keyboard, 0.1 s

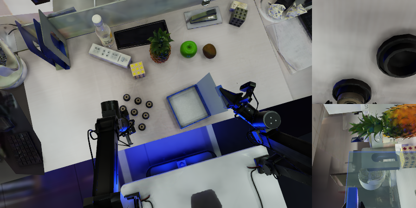R 254 707 146, -76 -5 65, -11 99 -5, 8. L -110 857 27, 20 98 6, -37 2 93, 31. Camera 882, 1 99 13, 100 -1 0

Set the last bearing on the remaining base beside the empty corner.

R> x8 L> r15 w3 k1 j2
